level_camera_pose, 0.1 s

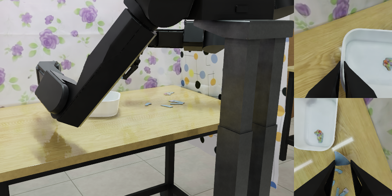R -93 255 1346, -36 93 -4, -12 -1 99, 39. L -350 319 1197, -6 78 62, 99 0 10, 8. Camera 381, 0 25 97, 100 0 0
R477564587464593496488499599039 L412580549494578562599500510008

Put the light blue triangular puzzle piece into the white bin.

R471565576465593493483500598033 L412580549494578562599500511003
